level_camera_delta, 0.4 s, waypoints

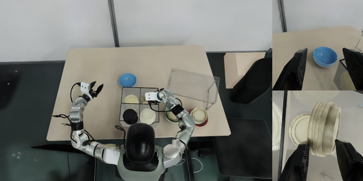R 92 961 494, -44 86 27, -6 -33 94, 36. L -225 808 516, 47 12 87, 88 -15 -45, 50. Camera 1078, -1 86 50, 100 1 0

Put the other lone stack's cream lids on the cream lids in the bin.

R500509506501500499513 L500500500500500500499
